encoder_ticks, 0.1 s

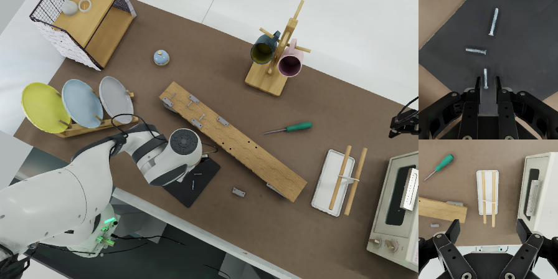R joints -1 6 6 -79 -2 82 6, 565 -369 381, -5 -5 -100, 0 -100 5, 88. L joints 10 -9 -54 -149 -11 143 113, 341 140 28, 0 2 -100, -58 82 2, 22. Camera 228 16 979, 23 10 -97, 41 -91 0
2031,2119,2115,1152,2021,2978,2115,88,2161,1948,1429,357,1927,3675,3334,22

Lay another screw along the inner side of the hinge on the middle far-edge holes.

2031,2119,2115,1152,2021,2978,2115,88,2174,1982,1420,351,1949,3712,3310,22
